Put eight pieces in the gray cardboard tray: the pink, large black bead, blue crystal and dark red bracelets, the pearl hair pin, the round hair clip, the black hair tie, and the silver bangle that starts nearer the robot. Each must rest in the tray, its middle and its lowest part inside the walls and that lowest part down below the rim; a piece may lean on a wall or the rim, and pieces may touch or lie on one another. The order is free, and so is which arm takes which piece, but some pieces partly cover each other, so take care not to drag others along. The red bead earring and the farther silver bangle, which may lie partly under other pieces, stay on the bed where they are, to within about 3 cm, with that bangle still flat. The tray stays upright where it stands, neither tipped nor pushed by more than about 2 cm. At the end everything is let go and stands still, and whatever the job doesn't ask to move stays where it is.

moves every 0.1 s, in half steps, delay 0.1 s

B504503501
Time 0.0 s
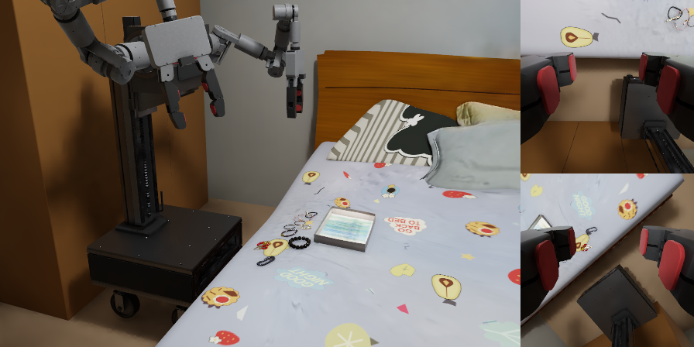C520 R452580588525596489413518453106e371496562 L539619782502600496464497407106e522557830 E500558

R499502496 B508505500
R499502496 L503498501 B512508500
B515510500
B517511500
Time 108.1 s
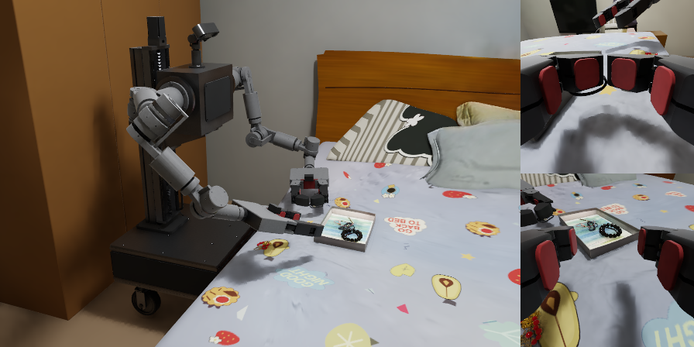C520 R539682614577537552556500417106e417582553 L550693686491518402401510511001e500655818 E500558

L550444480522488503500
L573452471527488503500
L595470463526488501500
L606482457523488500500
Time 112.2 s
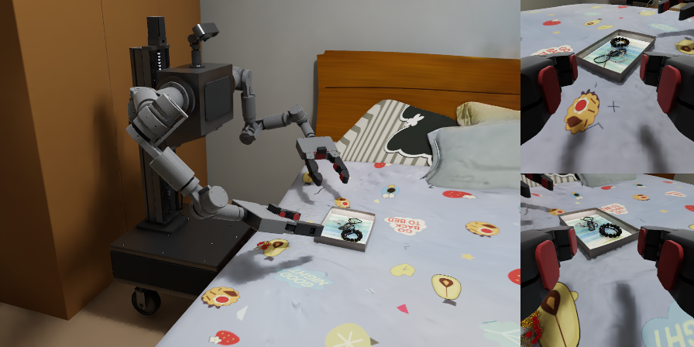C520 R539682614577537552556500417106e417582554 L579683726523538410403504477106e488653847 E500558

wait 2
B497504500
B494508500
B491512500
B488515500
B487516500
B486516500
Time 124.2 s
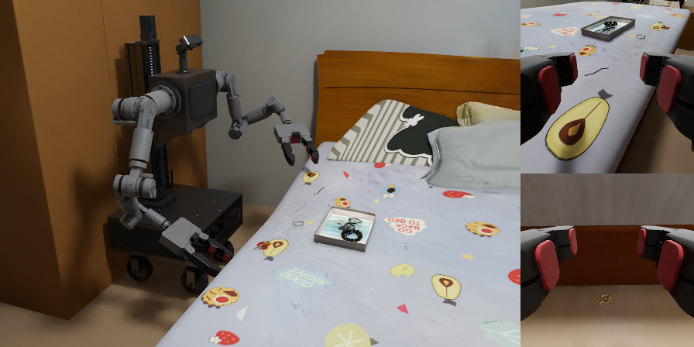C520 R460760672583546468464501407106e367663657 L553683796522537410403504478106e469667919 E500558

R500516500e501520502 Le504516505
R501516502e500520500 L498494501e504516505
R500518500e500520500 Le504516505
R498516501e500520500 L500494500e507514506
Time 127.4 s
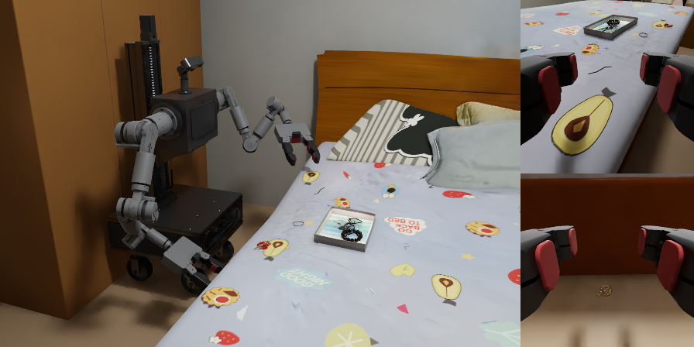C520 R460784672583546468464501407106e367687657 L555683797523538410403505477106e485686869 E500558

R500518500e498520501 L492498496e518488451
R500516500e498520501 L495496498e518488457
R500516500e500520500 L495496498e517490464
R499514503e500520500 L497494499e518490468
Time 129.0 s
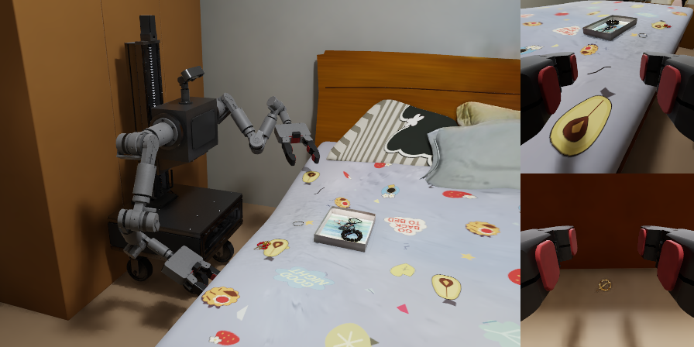C520 R460796672583546468464501407106e367698657 L554683797523538410403505477106e494683855 E500558

R500518500e500522500 L500496500e510500488
R500516500e498520501 L500494500e513498489
R500516500e498520501 L500496500e511500490
R500514500e500520500 L500494500e511500490
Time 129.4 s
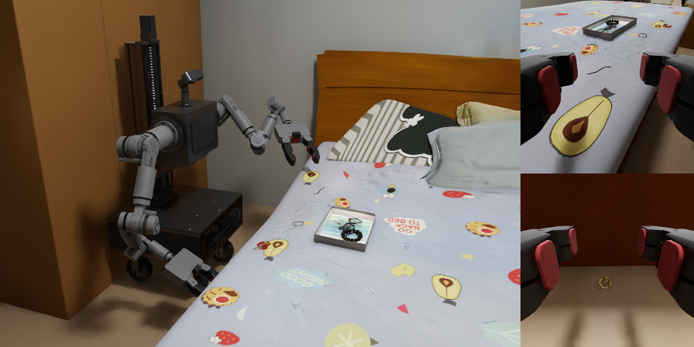C520 R460799672583546469464501407106e367702657 L554684797523538410403505477106e496684854 E500558

R500516500e501520502 L500494500e510500492
R498516501e500520500 L498494501e510500492
R499518498e500520500 Le510502492
R500516500e500520500 L500494500e511502494
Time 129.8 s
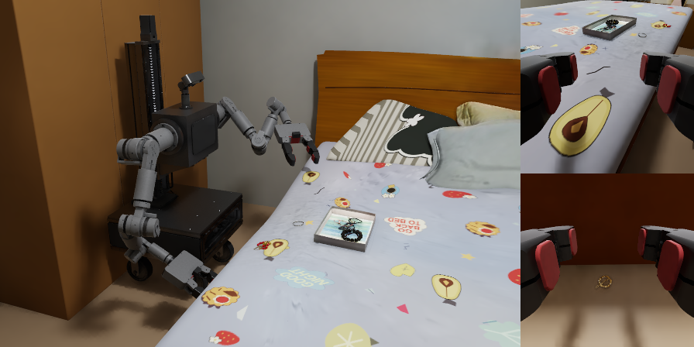C520 R460802672583546468464501407106e367704657 L554683797523538410403505477106e497684853 E500558

R500516500e500520500 Le509504495
R500516500e498520501 L500496500e511502494
R500518500e498520501 L500496500e509502495
R500516500e500520500 L500494500e511502494
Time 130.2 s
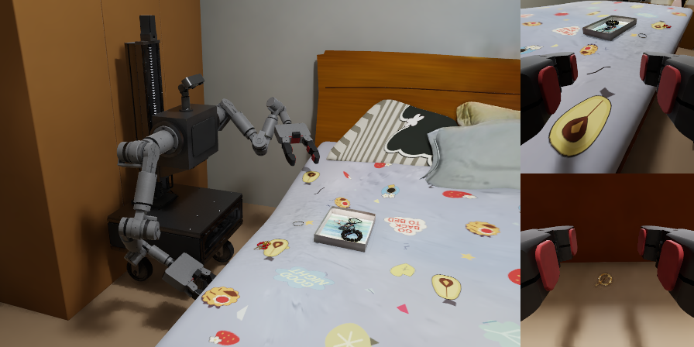C520 R460805671583546468464501407106e367707657 L554683797523537410403505477106e499685853 E500558

R498516501e500520500 L500496500e509504497
R498514501e500520500 L500494500e509502497
R500518500e500520500 Le509502497
R500516500e500520500 L500494500e509502497
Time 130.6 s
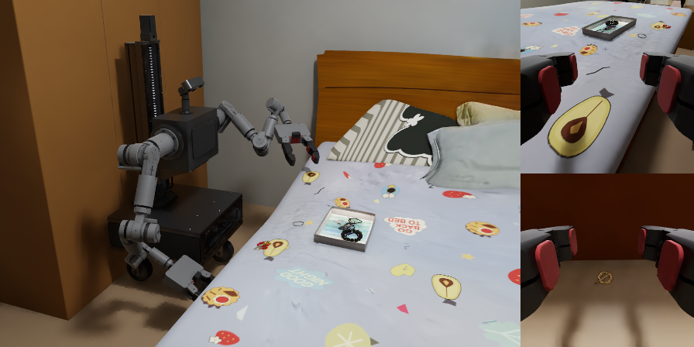C520 R460808672583546469464501407106e367710657 L554683797523537410403505477106e500686852 E500558

R500516500e500520500 Le509504497
R500514500e499520498 L500494500e509502497
R500518500e498520501 L500496500e509502497
R500516500e498520501 L500496500e509500497
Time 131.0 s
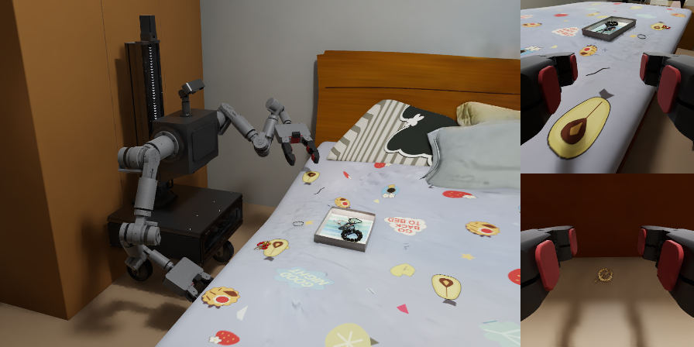C520 R460811672583546469464501407106e367714657 L554683796523537410403505478106e502686852 E500558

R501516502e501520502 L500496500e509502497
R501514502e500520500 L500494500e509500497
R500518500e500520500 L500494500e509502497
R500516500e500520500 L500494500e509500497
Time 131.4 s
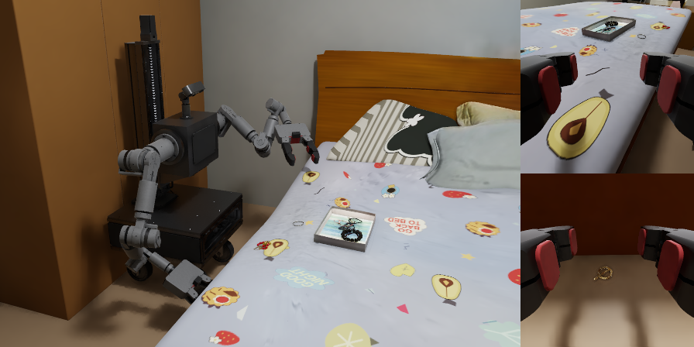C520 R460814672583546469464501407106e367717657 L554683796523537410403504478106e503687852 E500558

R500518500e500520500 Le508502497
R500516500e500520500 L500496500e508500497
R500516500e500520500 L500494500e508502497
R500514500e500520500 L500494500e508500497
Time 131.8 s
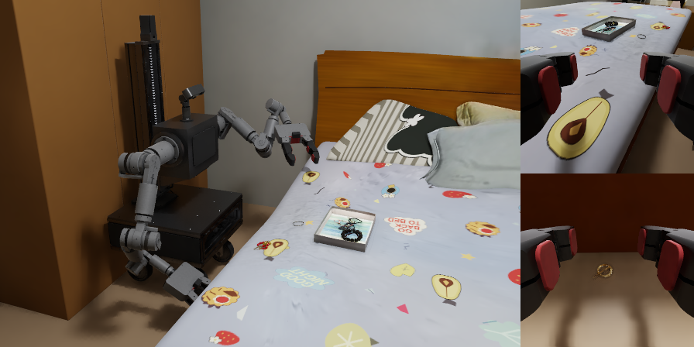C520 R460817672583546468464501407106e367720657 L554683796523537410403504477106e504687852 E500558

R500518500e498520501 L500496500e508502497
R498516501e498520501 L498494501e508500497
R499518498e500520500 L500496500e508502497
R500516500e500520500 L500496500e508500497
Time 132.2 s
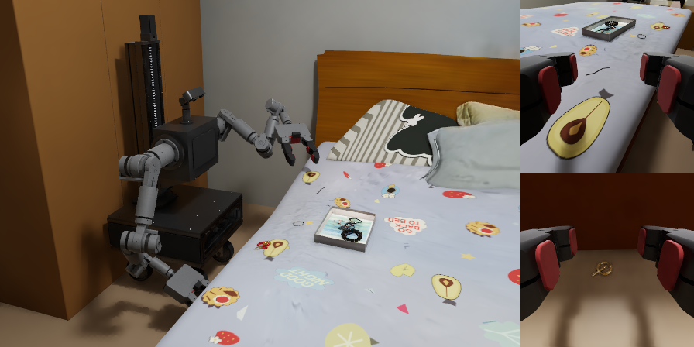C520 R460820671583546468464501407106e367723657 L554683796522537410403505478106e505688852 E500558

R500516500e501520502 L500494500e508500497
R500514500e500520500 L500494500e508500497
R500516500e499520503 L500496500e506502498
R500512500e498516501 L500494500e506500498
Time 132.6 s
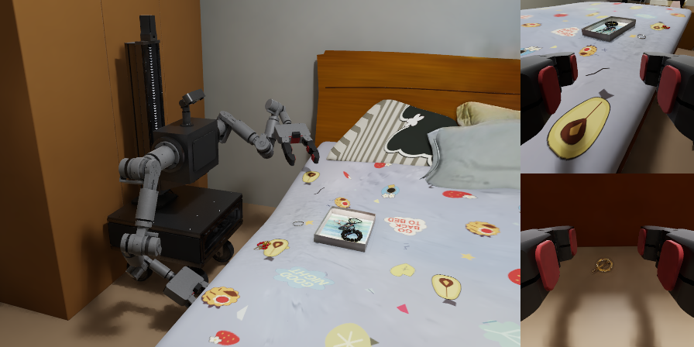C520 R460823672583546469464501407106e367725657 L554683796522537410403504478106e506688852 E500558

R500510500e501514502 L500494500e504500499
R501506502e501510502 L500494500e503498497
R500506500e500510500 L500496500e503498497
R500506500e499512498 Le504500499
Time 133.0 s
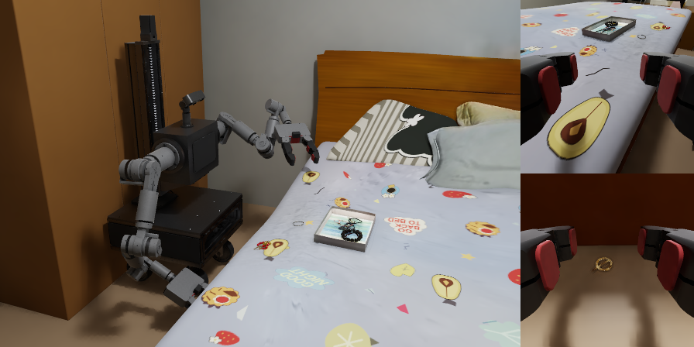C520 R460824672583546469464501407106e367727657 L554683796523537410403505478106e507688852 E500558

R500506500e499512496 Le504502499
R498508501e498512501 Le502504499
R498506501e501508502 Le502504499
R500504500e500510500 Le503502501
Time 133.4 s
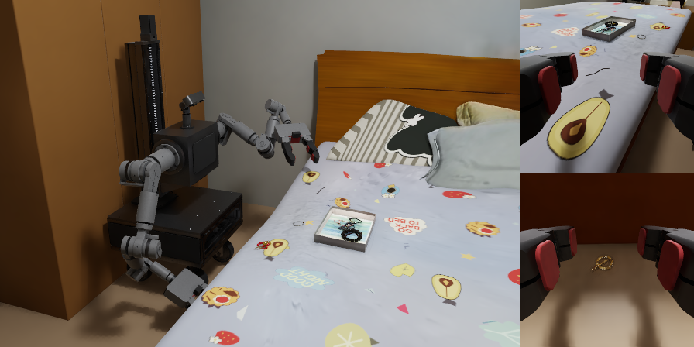C520 R460825672583546469464501407106e367728657 L554683796522537410403504477106e507688852 E500558

R500506500e499510498 Le504502499
R500506500e499512498 Le504502499
R500506500e499514498 Le504504500
R501506502e500512500 Le503506501
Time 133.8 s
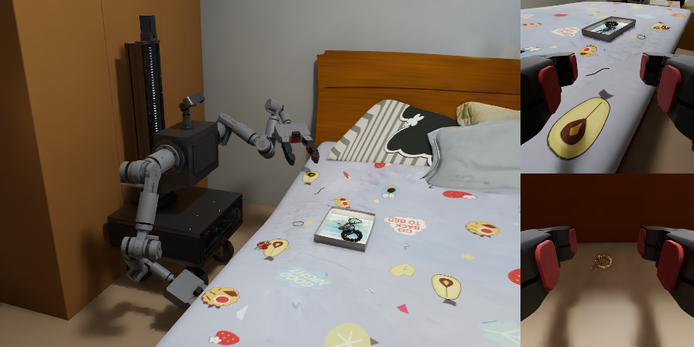C520 R460827672583546469464501407106e367729657 L554683796523537410403504477106e508689852 E500558

R500506500e499508503 Le502504499
R500506500e498510501 Le502502499
R500506500e500510500 Le504502499
R501506502e499512498 Le504504500
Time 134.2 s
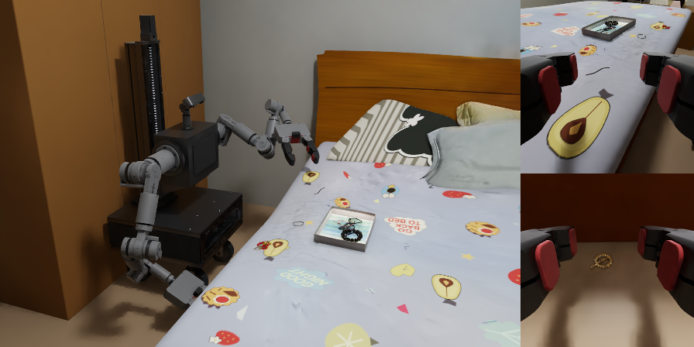C520 R460827671583546468464501407106e367730657 L554683796522537410403504478106e508689852 E500558

R500506500e499514498 Le504504500
R500508500e500512500 Le502506499
R500506500e501508502 Le502502499
Re500508500 Le502500499
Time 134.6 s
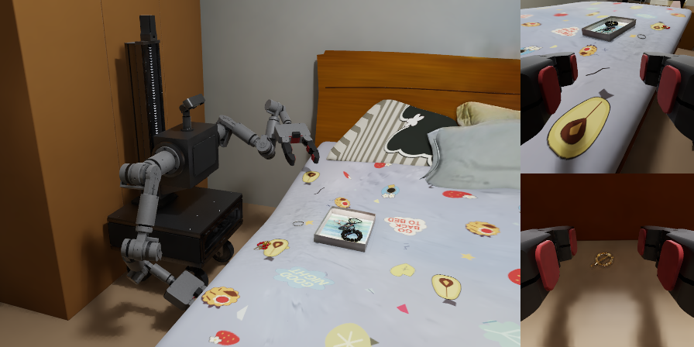C520 R460828672583546468464501407106e367731657 L554683796522537410403504478106e508690852 E500558

Re499506498 Le502500499
Re499506498 Le502502499
Re499506498 Le502502499
Re499506498 Le501502497
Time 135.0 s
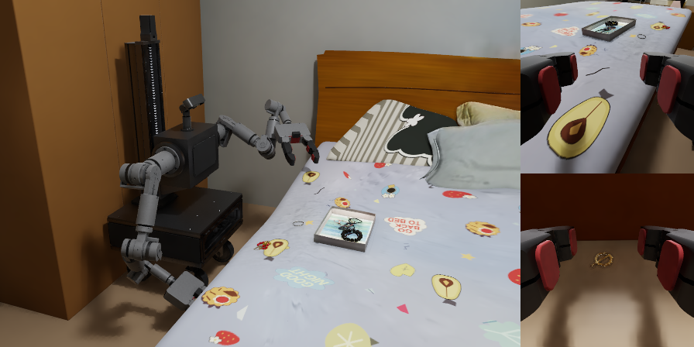C520 R460828672583546468464501407106e367731658 L554683796522537410403504477106e509690852 E500558

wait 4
R501506497499500496500
R503514497498500494500
R504524499497500492500
R506530498496500489500
R508534497496500489500
